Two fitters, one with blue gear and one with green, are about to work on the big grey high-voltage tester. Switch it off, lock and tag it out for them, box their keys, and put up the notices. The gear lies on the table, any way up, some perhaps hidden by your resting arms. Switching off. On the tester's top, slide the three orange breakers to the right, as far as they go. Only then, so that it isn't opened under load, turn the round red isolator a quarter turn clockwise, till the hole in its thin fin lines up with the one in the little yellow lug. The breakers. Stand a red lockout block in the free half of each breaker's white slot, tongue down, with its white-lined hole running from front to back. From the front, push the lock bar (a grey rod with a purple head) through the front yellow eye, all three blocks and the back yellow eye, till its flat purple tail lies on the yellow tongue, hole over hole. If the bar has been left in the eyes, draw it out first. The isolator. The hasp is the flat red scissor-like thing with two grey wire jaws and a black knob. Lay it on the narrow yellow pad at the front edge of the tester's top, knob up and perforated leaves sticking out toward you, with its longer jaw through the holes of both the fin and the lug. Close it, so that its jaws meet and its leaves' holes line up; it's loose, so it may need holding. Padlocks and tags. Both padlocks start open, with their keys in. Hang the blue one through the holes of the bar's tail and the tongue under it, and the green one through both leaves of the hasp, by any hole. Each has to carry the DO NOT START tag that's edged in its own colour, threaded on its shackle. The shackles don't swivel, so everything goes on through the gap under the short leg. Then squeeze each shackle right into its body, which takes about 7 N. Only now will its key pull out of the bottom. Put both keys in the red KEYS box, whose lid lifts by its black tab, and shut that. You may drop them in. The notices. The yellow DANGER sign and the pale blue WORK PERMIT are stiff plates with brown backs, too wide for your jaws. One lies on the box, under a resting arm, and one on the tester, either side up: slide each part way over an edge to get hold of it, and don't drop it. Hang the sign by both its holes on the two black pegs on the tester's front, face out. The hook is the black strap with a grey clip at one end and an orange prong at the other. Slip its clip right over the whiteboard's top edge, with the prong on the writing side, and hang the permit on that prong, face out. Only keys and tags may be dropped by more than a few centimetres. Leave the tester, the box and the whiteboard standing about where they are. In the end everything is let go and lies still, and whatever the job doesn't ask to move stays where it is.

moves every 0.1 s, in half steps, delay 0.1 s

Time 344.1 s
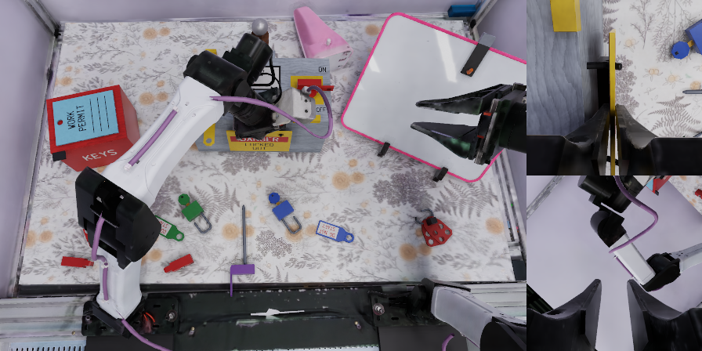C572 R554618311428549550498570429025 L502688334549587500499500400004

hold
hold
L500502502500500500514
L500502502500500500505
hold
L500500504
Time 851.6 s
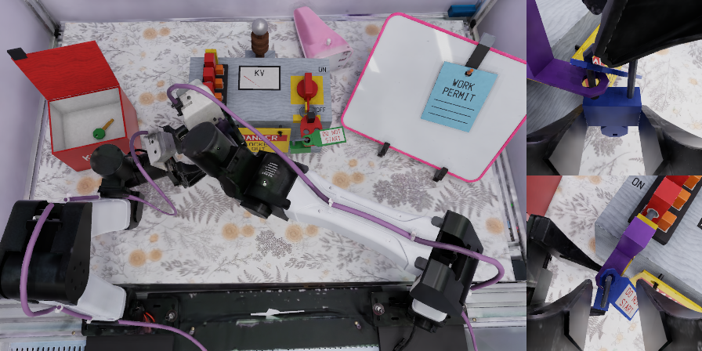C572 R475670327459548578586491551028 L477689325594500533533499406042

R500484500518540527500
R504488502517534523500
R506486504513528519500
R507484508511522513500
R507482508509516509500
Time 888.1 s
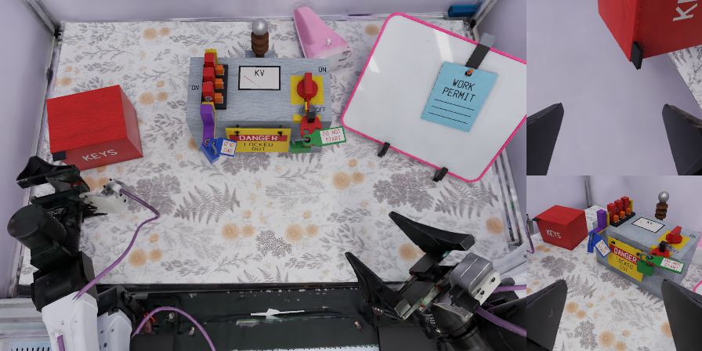C572 R541639275437486576577502564087 L398680311478535591510594466088

L504494504
hold
hold
hold
hold
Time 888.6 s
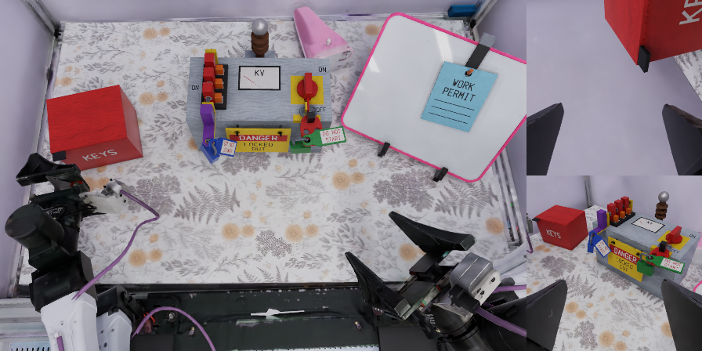C572 R541639275437486576577502564087 L398680312479535591508594466088

hold
hold
hold
hold
hold
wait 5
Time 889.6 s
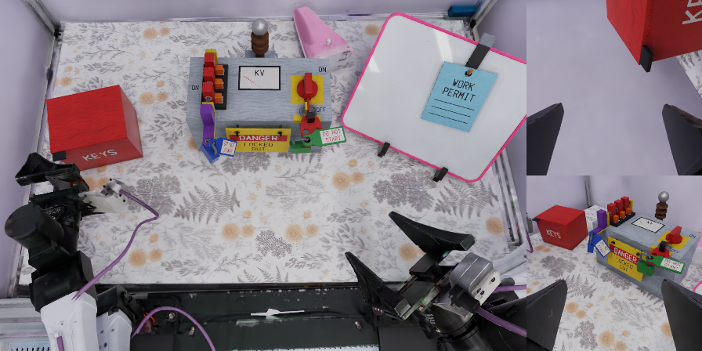C572 R541639275437486576577502564087 L398679312479534592508594467088

hold
hold
hold
hold
hold
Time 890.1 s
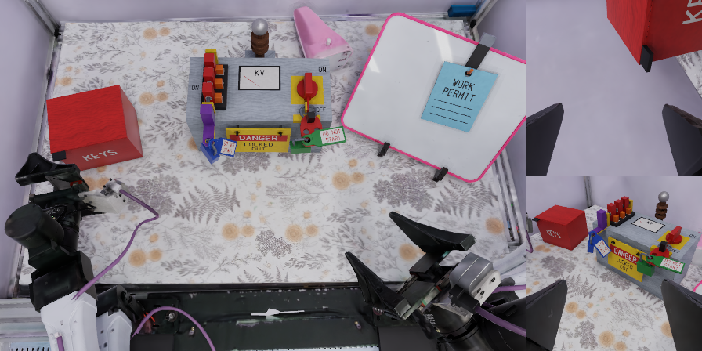C572 R541639275437486576577502564087 L398679312479534592508594467088

done
